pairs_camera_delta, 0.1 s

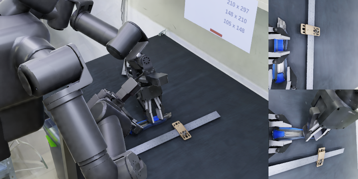R 5 129 1469, 55 40 73, 52 52 -68, 36. L 75 99 1491, 26 95 19, -85 32 -41, 31. Camera 1020, 0 -79 -61

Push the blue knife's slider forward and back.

R: grip=-15 | L: position x=+5 y=-2 z=+4 rotation rx=+0.3 ry=+0.0 rz=-0.2 grip=-4
